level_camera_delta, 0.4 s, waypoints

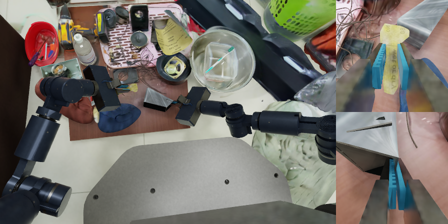R 113 942 258, -62 74 27, 47 7 88, 2. L -83 861 291, 61 75 27, 40 0 -92, 13. Camera 974, 10 97 22, 99 -10 0

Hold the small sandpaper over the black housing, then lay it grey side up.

R500500500500500500498 L504493502501501500487
